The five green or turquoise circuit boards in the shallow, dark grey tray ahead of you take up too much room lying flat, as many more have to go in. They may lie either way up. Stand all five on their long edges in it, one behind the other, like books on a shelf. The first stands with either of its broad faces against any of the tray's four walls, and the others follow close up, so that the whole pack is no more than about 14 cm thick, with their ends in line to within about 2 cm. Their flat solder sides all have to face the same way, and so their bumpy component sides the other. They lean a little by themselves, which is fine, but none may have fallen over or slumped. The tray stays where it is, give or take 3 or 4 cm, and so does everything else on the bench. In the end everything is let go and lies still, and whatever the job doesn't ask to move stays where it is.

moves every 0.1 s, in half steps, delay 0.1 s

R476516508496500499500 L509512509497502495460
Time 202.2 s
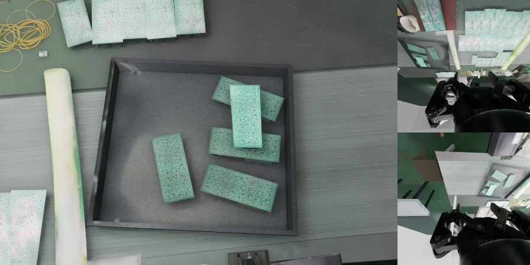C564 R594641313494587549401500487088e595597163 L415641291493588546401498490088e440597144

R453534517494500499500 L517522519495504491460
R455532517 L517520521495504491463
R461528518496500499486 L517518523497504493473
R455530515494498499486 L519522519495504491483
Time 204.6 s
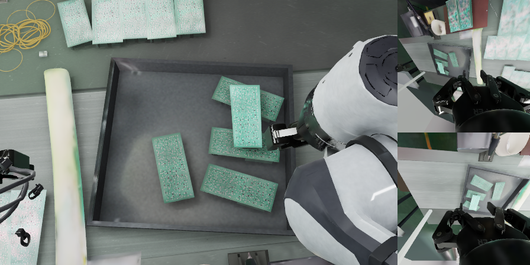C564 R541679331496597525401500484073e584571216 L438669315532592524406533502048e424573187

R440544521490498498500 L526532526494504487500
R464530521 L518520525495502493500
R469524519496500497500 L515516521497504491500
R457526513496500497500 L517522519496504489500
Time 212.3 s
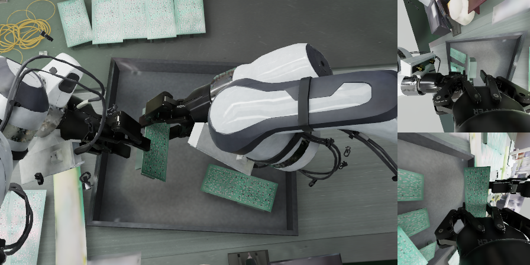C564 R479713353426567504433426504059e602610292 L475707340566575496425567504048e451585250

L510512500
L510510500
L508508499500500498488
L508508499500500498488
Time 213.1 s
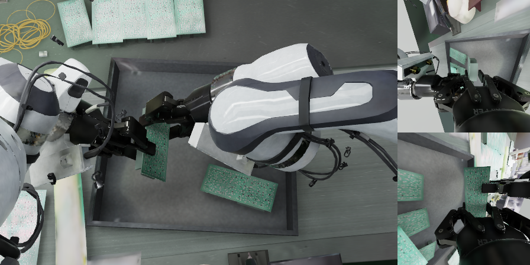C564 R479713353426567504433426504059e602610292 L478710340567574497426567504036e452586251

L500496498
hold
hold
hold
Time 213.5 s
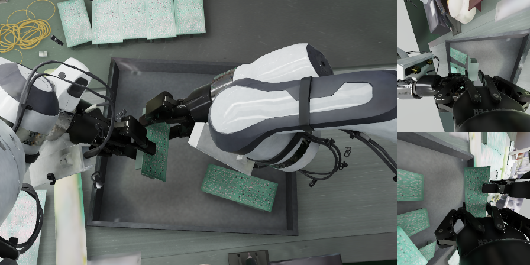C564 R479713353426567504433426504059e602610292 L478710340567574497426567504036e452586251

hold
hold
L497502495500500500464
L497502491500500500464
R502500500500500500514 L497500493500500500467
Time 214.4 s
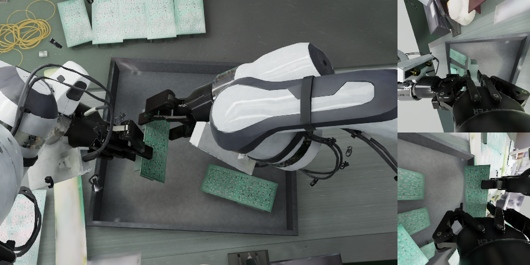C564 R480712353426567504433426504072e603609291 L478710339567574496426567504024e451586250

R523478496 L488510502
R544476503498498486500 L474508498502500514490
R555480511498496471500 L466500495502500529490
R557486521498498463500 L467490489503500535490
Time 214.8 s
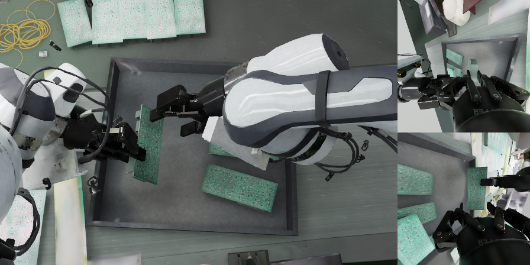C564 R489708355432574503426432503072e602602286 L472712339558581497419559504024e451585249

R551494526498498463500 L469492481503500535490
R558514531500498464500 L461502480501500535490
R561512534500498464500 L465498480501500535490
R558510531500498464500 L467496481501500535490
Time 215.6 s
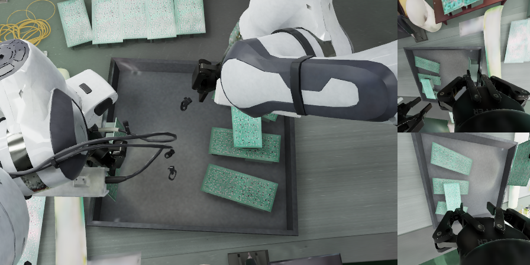C564 R513710367478598500403478501072e584591277 L459712331511599499401511506024e452578236

R525512518499498482500 L494500499
R529516519499498480500 L498496502
R529516523499500480500
R516512515500500486500
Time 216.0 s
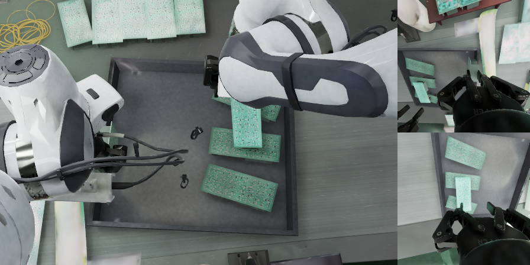C564 R519712371490600499400490500072e581593279 L458712331508600499400508505024e452578235

R516512513502500490500
R513512510501500492500
R509516507499500494500
R509516507499500494500
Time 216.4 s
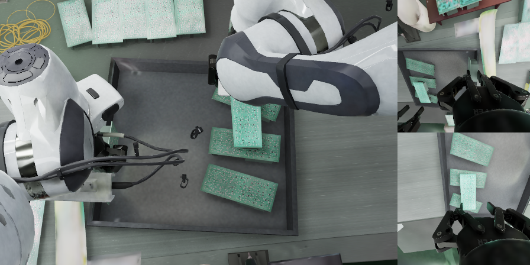C564 R522714372496600500400496500072e580595281 L458712331508600499400508505024e452578235

R509512507501498494500
R509512507501498494500
R507512507
R503508507
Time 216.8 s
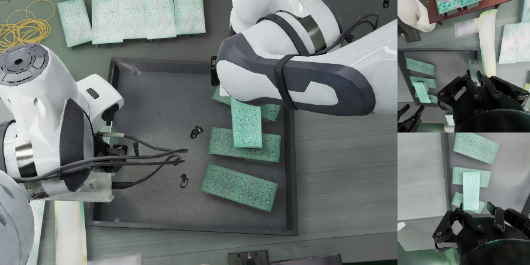C564 R524716373499600500400499500072e579596282 L458712331508600499400509505024e452578235

R501504504
hold
hold
hold
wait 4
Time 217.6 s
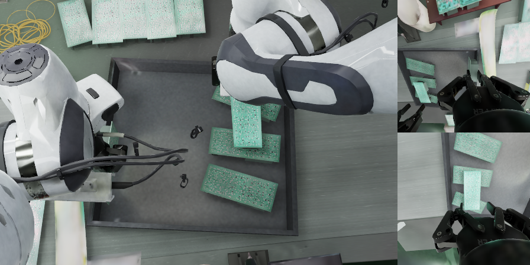C564 R524717374499600500400499499072e578598283 L458712331509600499400509505024e453578237

hold
R500520498500502498500 L498524500
R500538498 L496548501
R498546498 L491562503
R500540500500502500500 L495556503
R502532500 L497538504
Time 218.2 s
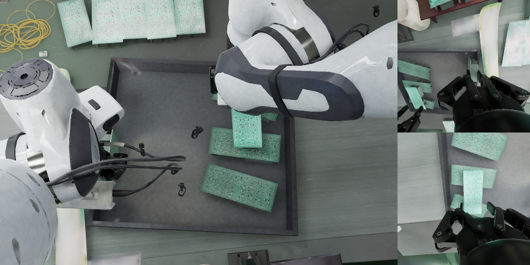C564 R524725373500600499400500501072e577600285 L457722331508600499400509505024e456581241

R498534500 L495532503
R498530502 L495524503
R500520502 L497516504
R500504502500500500460 L499506504502502500514
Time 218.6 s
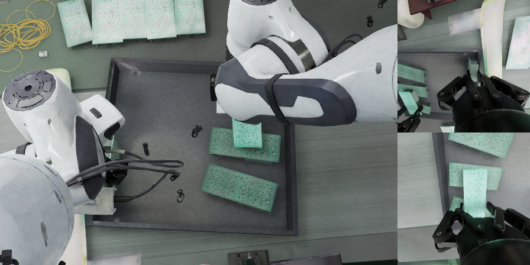C564 R524731373500600499400500501072e577603287 L456727331509600499400509505024e458584245

R500498500500500500460 L498504502502502500505
R500494500500500500460 L500500500500500500505
R500492498500500500460 L498498500
R500470498500500500460 L498486500
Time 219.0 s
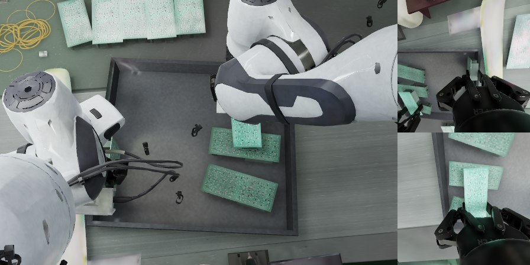C564 R524731374501600500400501501060e577602286 L456727331509600499401509506029e458583244

R500452498500500500460 L496474499
R486438486499502516490 L494460497
R472440475499502530490 L493454495
R465456466500500538490 L506446499500500490519
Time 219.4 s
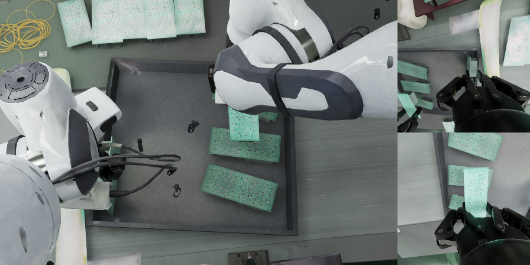C564 R520720372490600500400490502060e579598283 L456720332510600499401510506029e454581241

R457468463502500539490 L522438503498500475519
R466486472500500524490 L516462503499500482517
R470488473500500524490 L525472508499500480507
R456482471501502533490 L547472511498500473500
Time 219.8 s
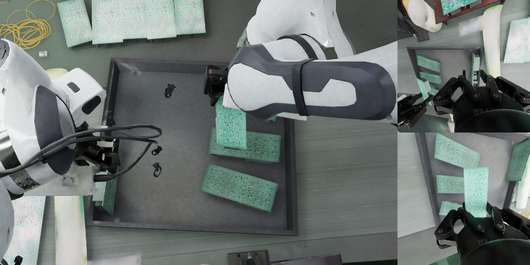C564 R513715367471596500404471503060e586593280 L460710332524597499403524505048e449578237

R468486475502502527490 L535474512498500477500
R472494471502500525490 L528476513498500477500
R452486468501500533490 L551478512498500471500
R464490474502502527490 L543484513500500478500
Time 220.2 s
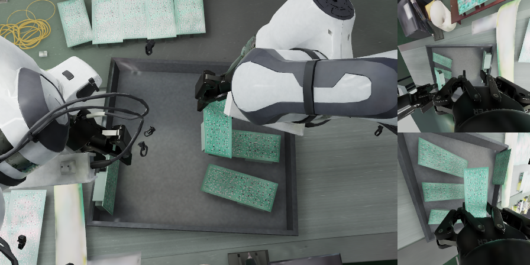C564 R503713361450587501413450503060e592594280 L470704335544590498410544505048e448578238

R475496476502502525490 L534490514499500480500
R454490468501500533490 L552490514498500471500
R462492474502500527490 L541490513500500478500
R477500480502502523490 L533508511499500482500
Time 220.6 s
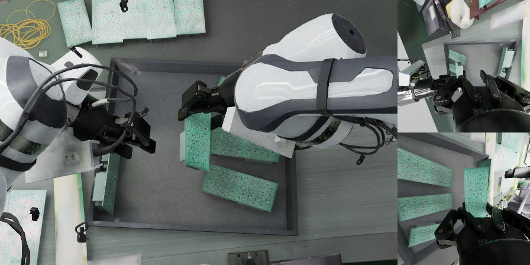C564 R497713355435576503424435504060e602599284 L479701338558581497419558505048e449580241

R465492476502502525490 L541510507498500477500
R464490474502502525490 L537510508497500481500
R493500491500500510490 L521520507
R502494500 L518518499
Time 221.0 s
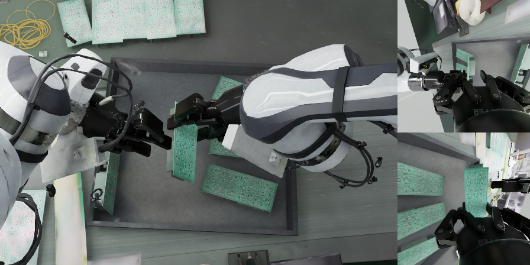C564 R492713352426567504433426504060e609606287 L486702339567574496426567504048e450582246

R498490502 L517524497
R498496498 L511524498
L508516499
L508514501
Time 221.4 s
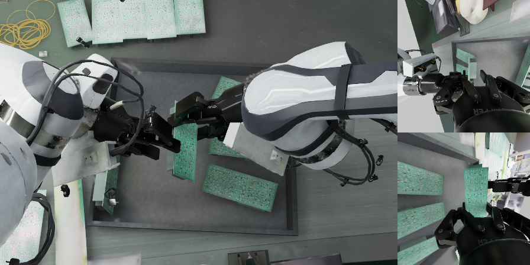C564 R492712352426567503433426504060e610606287 L489706339567574496426567504048e452584247

L508516499
L508516501
L506514501502500500488
L506512501502500500488
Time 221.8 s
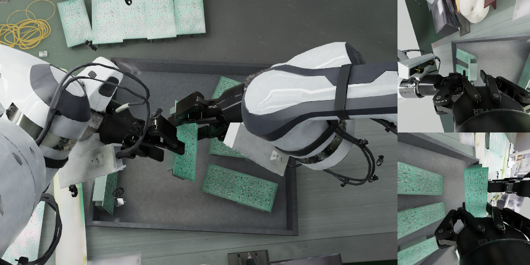C564 R492712352426567503433426504060e610606287 L490707339567574496426567504046e453584248

L502512498500500502491
L500508498
L498504500
L498504500
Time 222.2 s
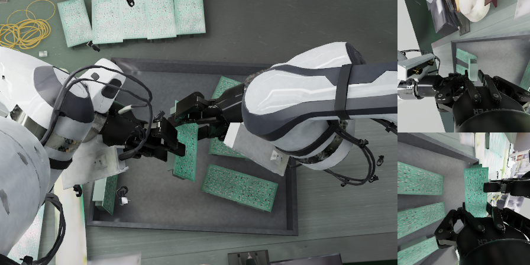C564 R492711352426567503433426504060e610605287 L491708339567574496426567505036e453585248

L498506498
L498504498
hold
hold
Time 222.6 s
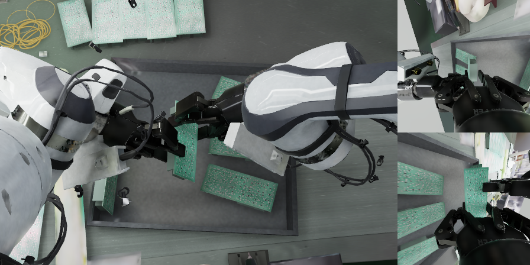C564 R492711352426567503433426504060e610605287 L491709339567574496426567504036e453585248

hold
hold
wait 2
L500502500500500500464
L502502500500500500464
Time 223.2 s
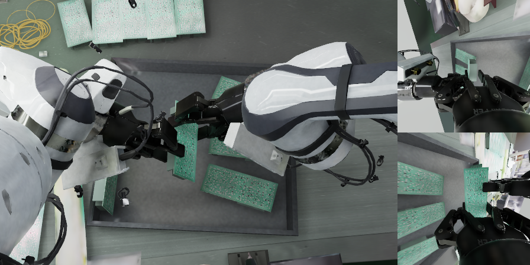C564 R492711352426567503433426504060e610605287 L491709339567574496426567504034e453585248

R500500500500500500514 L500502500500500500467
R500500500500500500512 L500502500500500500476
R502498500500500500512 L500502500500500500476
R506496499500500500505 L500500502500500500476
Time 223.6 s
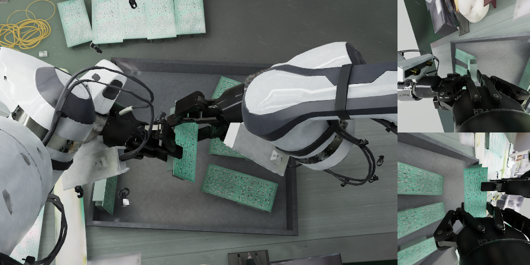C564 R492711352426567503433426504072e610605286 L491709338566575496426567504024e453585248

R518486499 L495504503
R527478498 L489510502
R529478495506486491500 L474508498502500514490
R524486490511474483500 L464500494501500531490
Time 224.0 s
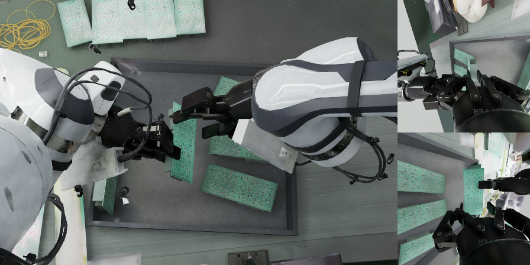C564 R497708351427568502432427499072e611601283 L488711339564577496423564505024e453584247

R518494489511470480500 L463490488502498539490
R518498489513470482500 L466492482502498537490
R523508485511470482500 L458500481502500539490
R523508485511470480500 L460500482500500538490
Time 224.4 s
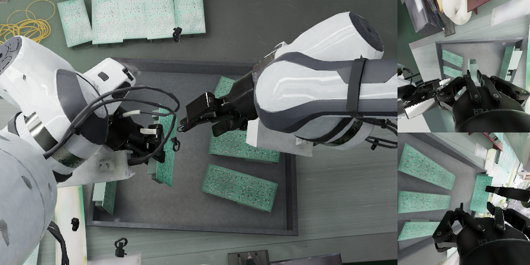C564 R501707348437578493425438477072e606594278 L480711336540592498408540505024e454581242

R519508485513470480500 L464496482500500538490
R515510484513470480500 L460498482502500539490
R519516483511470482500 L458500481502498539490
R519516485511470480500 L462498482502498537490
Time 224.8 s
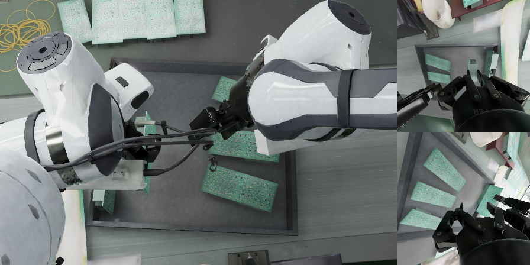C564 R505709344451586488426452454072e601590275 L473710333513599499401513505024e455579237

R516512486513470480500 L462506482502500539490
R515512484513470480500 L464510484502500539490
R515516484513472482500 L479508491500500522490
R517520484513472482500 L492502499501500506490
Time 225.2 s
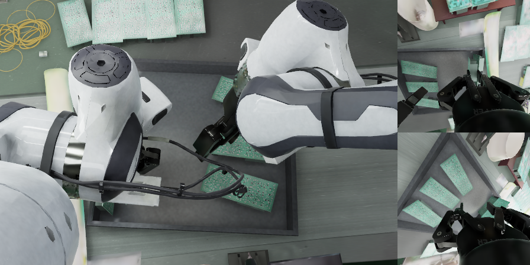C564 R508711340466593487433467434072e595587273 L467712330489599500401489506024e456578235

R514520486513470480500 L495496503
R512516486513470480500
R512516488513470480500
R516520488513470480500
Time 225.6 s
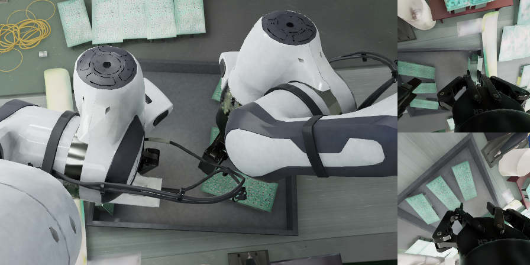C564 R510714337482598491447482417072e590586271 L466712331490599501401489506024e457578235

R514522488513472482500
R509518491511476483500
R507512495508482489500
R504512499505488493500
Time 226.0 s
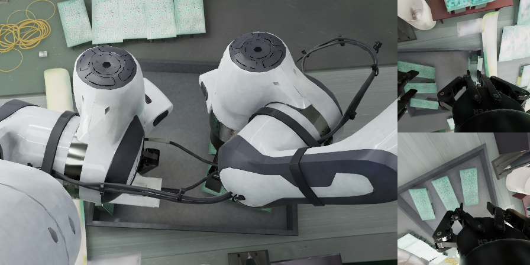C564 R512718334494600496461494408072e586585270 L466712331490599501401490506024e456578235

R504514499505492493500
R504516499505492493500
R500514498505490495500
R502512500505492497500
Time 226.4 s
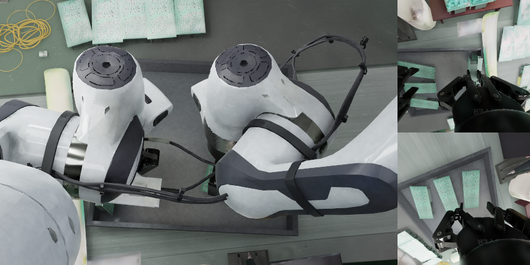C564 R513720333499600498467498405072e584585270 L466712331490599501401490506024e456578235

R502510502
R500506502
hold
hold
